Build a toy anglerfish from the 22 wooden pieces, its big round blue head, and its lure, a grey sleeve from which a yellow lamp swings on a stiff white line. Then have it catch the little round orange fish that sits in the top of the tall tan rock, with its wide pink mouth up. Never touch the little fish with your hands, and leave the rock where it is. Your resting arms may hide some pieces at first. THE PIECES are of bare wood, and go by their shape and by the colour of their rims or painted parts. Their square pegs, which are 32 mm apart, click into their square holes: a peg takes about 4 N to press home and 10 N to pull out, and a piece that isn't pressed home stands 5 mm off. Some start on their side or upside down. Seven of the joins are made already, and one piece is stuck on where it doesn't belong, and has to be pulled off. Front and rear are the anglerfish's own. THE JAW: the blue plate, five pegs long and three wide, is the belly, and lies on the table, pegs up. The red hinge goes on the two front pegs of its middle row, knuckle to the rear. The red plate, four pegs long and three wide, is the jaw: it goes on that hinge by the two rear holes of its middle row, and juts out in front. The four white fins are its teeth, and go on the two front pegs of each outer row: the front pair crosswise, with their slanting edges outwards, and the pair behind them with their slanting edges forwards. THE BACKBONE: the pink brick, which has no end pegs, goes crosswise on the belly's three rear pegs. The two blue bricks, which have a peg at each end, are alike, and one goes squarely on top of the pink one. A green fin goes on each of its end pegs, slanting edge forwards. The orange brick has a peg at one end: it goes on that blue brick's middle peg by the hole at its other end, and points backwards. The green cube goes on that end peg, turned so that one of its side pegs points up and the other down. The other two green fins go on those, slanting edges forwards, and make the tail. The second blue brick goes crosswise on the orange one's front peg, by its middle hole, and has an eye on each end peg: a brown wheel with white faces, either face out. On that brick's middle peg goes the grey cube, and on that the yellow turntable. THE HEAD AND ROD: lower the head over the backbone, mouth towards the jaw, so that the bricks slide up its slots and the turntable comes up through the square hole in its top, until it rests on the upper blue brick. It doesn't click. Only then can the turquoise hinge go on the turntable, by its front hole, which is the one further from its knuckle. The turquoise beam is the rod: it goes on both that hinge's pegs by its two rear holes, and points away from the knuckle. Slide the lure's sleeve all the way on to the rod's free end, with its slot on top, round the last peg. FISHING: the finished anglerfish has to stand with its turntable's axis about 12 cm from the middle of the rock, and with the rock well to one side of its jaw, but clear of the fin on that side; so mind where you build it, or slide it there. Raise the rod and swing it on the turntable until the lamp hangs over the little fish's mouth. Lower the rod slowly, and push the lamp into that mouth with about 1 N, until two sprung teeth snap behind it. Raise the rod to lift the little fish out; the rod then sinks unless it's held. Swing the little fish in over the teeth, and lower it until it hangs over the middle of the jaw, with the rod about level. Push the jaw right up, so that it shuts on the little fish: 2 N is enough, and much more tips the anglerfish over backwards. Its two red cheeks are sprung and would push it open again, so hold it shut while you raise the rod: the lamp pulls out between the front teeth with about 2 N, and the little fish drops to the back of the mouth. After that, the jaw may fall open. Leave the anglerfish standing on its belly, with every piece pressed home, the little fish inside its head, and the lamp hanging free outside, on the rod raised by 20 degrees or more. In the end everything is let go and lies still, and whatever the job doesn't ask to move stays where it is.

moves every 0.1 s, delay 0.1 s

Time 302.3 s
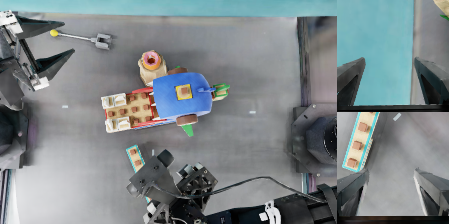C583 R501641228478595521571500570048 L444623306580532550511575435055

R493497492500503501500 L490513528492496500500
R491499491499505501500 L491519529489497500500
R490500489499506501500 L487524536488495500500
R490502489499506500500 L489532530485497501500
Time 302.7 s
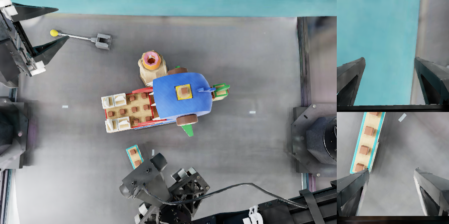C583 R498644226480596522576500566048 L440627316578535552515570430055

R489503488499507501500 L492539523481500500500
R491501489500505501500 L496534515483502500500
R491503489500506501500 L497536511482503499500
R490505489499507501500 L499540508480504499500
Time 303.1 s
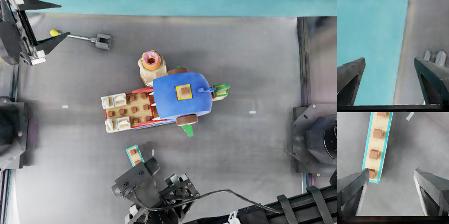C583 R494647224483596523580500560048 L437636322577544546516557420055

R493502491500505501500 L499531506485502499500
R493503492500505501500 L498531506484503499500
R491505491499507501500 L499536506480504498500
R491508492499508500500 L498542507477504497500
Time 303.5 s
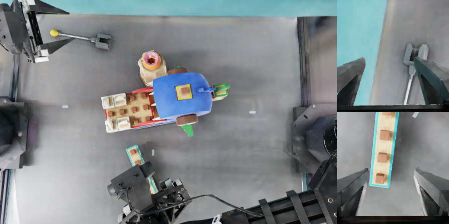C583 R491652222486596524585499553048 L436647323579550534513542410055

R492507493499508500500 L498542506478505496500
R496501495500505501500 L499529504484504497500
R498498497500503501500 L501524503486504497500
R498497498499503502500 L503524502487504497500
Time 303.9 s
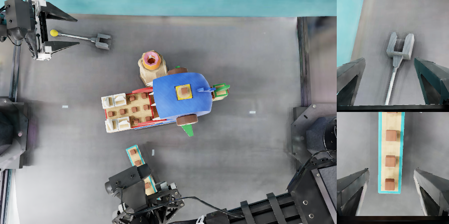C583 R488658220490596524590498545048 L436659325583553517508518402055

R499498498499503501500 L503525501487504497500
R499496499500502502500 L501519502490503498500
R499494500 L504515501493503498500
R499493501 L505512500495503498500
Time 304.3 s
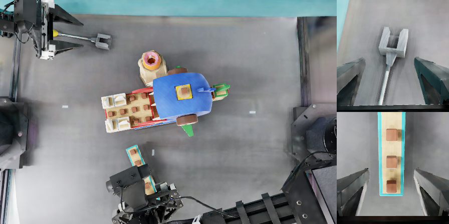C583 R488661219491597524591498542048 L437665326585552507504507400055

R500493501 L507511500495502499500
R500493502 L508509498496502499500
R501494502 L509509497496503499500
R501495502 L508509497496503499500
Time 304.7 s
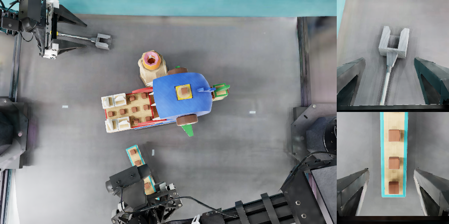C583 R487661219490597524591499542048 L439668327586551503502503400055

R502495502 L507508498496502499500
R502494502 L505507497497502499500
R502493502 L503505497
R502492502 L502504497
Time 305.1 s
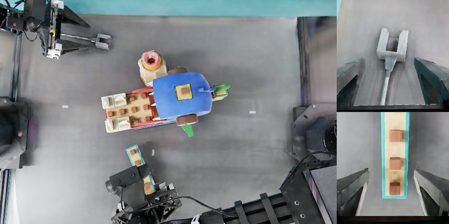C583 R487662219490597524591499542048 L441669327586550501500501400055

R502492502 L501504497
R502492502 L501504497
R502492501 L501504497
R501492501 L501503498
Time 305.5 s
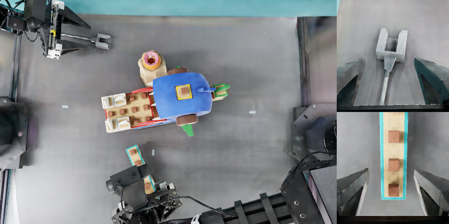C583 R487662220490596525591498542048 L441670326587550500500500400055

R500491501 L501502499
R500493500
R500496500
hold
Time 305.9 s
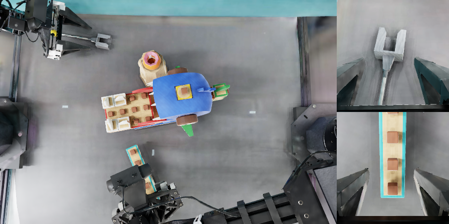C583 R487661220490596525591499542048 L441670326587550499499499400055

hold
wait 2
R500502501499500500500 L501500499
R500503502 L503501499
R500505502 L505502499
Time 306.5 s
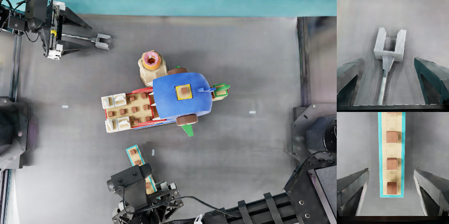C583 R487661220490596524591499542048 L441670326587550499499499400055

R499506503 L506503499
R499506503 L505504500
R499507503 L506503501
R499509503 L506503501
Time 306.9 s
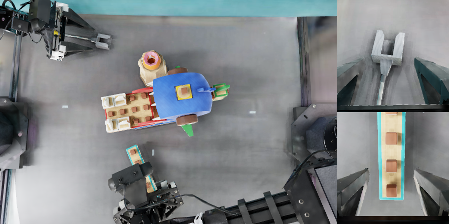C583 R487662220489596524591500542048 L443671325587550498499499400055

R499509503 L507503501
R498512504 L508505501
R498515504 L509506501
R499519505 L511506500
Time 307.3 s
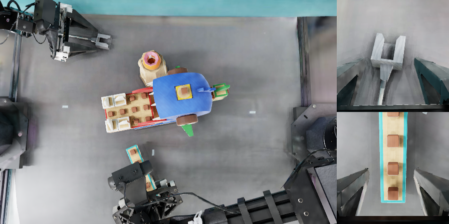C583 R487662221488596523591501542048 L445672326587550499499499400055

R500521504 L511506500
R500518504 L507504501
R500517504 L506503501
R500518504 L506503502
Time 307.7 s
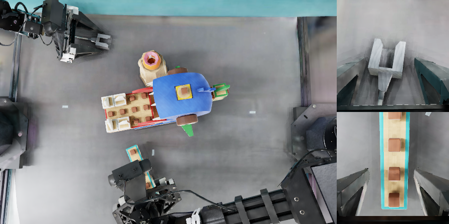C583 R486665221488597523591502542048 L448674325587550498499499400055

R501518505 L506503501
R501515504 L507504500
R501512503 L507504501
R502512502 L507504501
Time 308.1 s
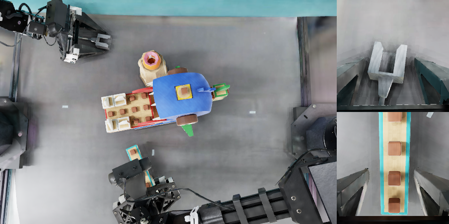C583 R486667222488597523591502542048 L450676325587550499499499400055

R502511502 L504502501
R501510502 L502500501
R501508502
R501505502
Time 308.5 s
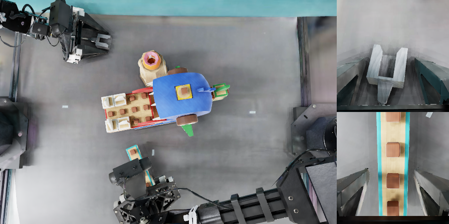C583 R486669222489597524591500542048 L452676325587550498499499400055

hold
hold
hold
hold
R500501500499500500460 L500499501501500500460
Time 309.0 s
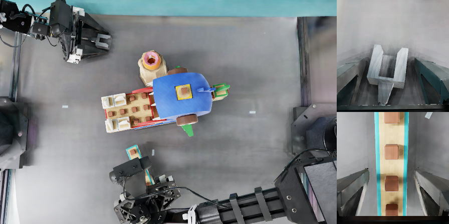C583 R486670222489597524591500542048 L452677325587550499499499400055

R499500500499500500460 L500499501500500500460
R500500500500501500465 L500499500500500500460
R500500500500500500470 L500499500500500500465
R500500499500500500470 L500500500500500500465
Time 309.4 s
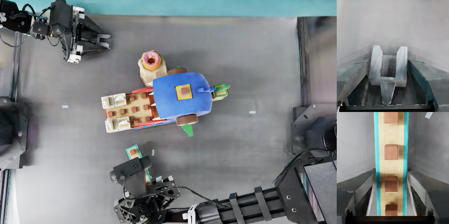C583 R486670222489597524591500542031 L452676326586550499499499400036

R500500499500500500470 L500500500500500500465
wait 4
R500494499 L495486496
R500488500 L489472493
R499487500 L490475494
R498482499499498502490 L487474494
